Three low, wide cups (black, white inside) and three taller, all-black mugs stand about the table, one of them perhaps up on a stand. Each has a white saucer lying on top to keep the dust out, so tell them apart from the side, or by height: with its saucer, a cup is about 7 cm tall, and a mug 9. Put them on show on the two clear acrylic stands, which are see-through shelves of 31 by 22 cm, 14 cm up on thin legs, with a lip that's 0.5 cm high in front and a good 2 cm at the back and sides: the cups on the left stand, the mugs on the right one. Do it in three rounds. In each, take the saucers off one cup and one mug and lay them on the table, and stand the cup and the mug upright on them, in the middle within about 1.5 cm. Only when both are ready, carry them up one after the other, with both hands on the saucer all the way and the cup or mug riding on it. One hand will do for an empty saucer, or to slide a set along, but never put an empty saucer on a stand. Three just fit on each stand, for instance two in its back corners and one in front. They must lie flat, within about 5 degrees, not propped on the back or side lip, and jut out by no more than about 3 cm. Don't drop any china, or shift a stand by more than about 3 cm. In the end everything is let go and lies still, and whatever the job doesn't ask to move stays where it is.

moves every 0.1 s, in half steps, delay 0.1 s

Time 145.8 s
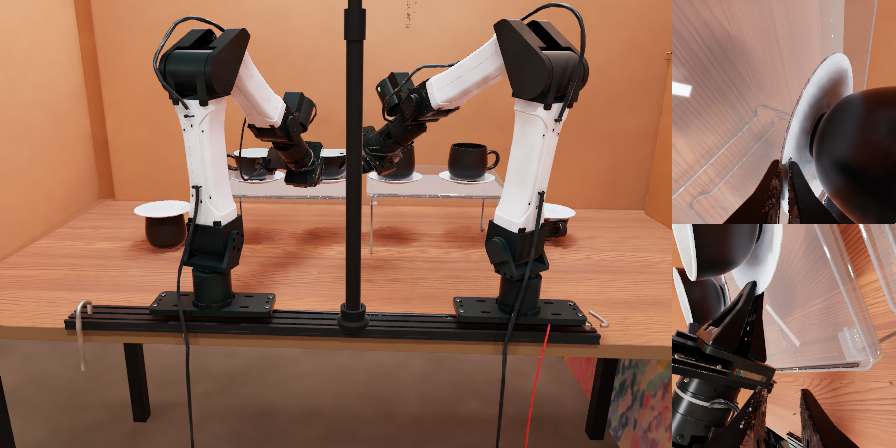C518 R504560530433560543549580465018 L489570555529560574521420557007

hold
hold
R528502498502502500500 L500500494500500500514
R556504494502504498500 L497496490
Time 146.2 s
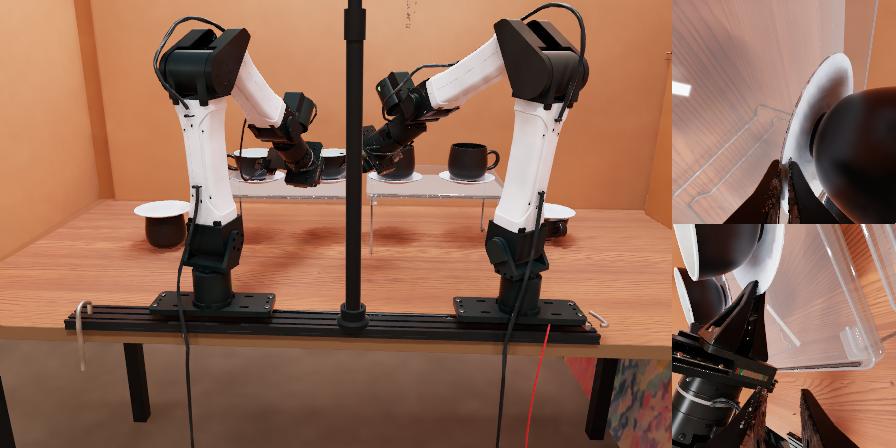C518 R504560531433560544549580465018 L489570555529561574520420557010

R579508489502506498505 L492478474502500500506
R587524478500502496505 L485472455
R582540470494500494505 L478448441
R576544467494498494500 L476428438
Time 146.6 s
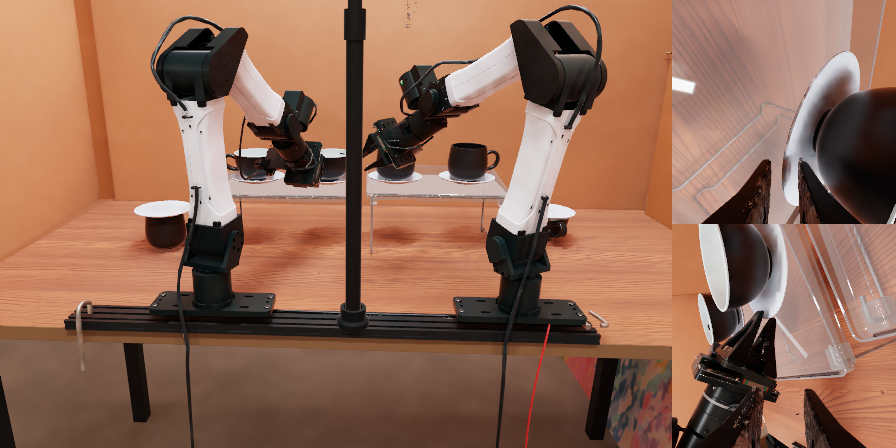C518 R516556532435557551545582466023 L489569552529563572520422560019

R554540468494494494500 L481428451510502499500
R558536468496494494500 L475432458510502499500
R566538467496494496500 L465438458508504499500
R578540467494496496500 L451440461512504499505
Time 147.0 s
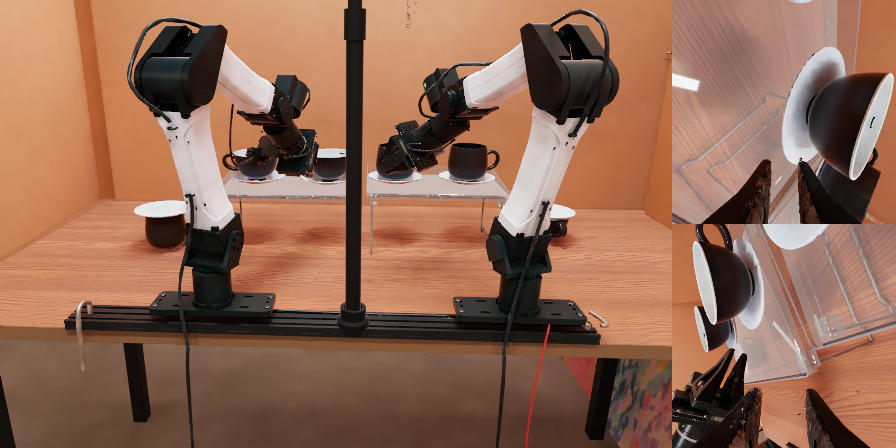C518 R527557531437557553545582464025 L486562544528564572520423561019

R576538467496494496500 L444440468516506499505
R572538467496492496506 L436460466514508501505
R572538465496492498506 L435480462510510503500
R570538467498492500505 L437496460506512504500
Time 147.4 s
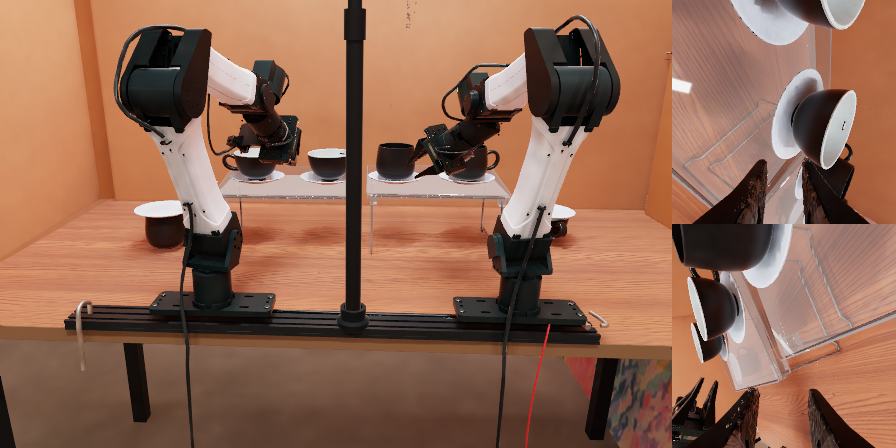C518 R542559529440558555544581462029 L476554541528560575516420557025

R568536469498490500500 L441500462506514504500
R566536469498488500500 L443502462508516503505
R564534474500488502500 L445502462508516503505
R563530482502488502500 L447504464508518503505
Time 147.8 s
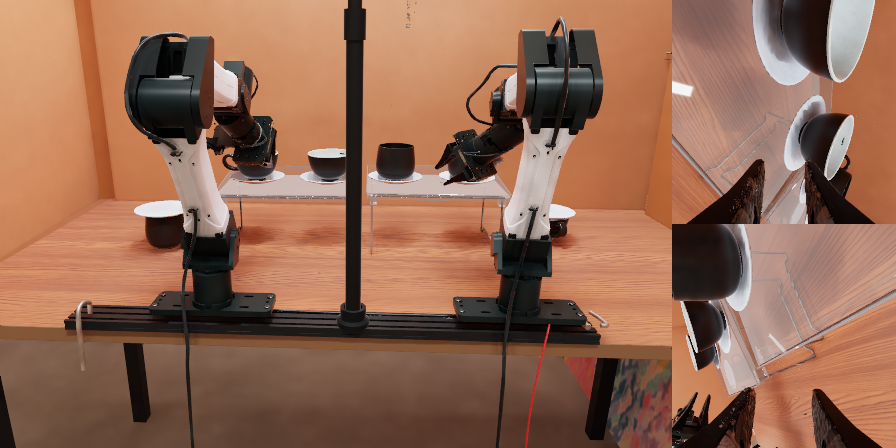C518 R556561526442559556543581459032 L463555537528559576515419557029

R563528486502488502500 L449504465510518503500
R566520493506488502506 L451506465510518503500
R566512499510488501506 L453506465510518503500
R566512501510488501505 L456506467510520505500
